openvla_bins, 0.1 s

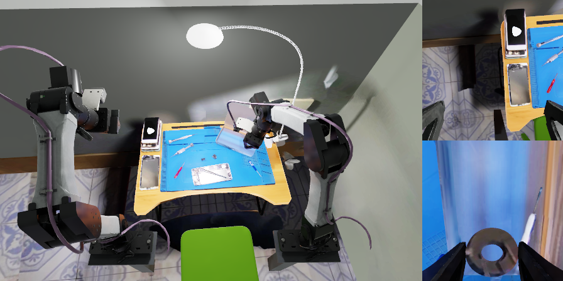R 158 7 1018, -25 46 85, 42 -74 52, 46. L -330 -44 742, -1 13 99, 100 -1 1, 90. Camera 891, 3 -56 -83

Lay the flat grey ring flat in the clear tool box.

128 129 129 128 128 128 116 128 128 128 128 128 128 255
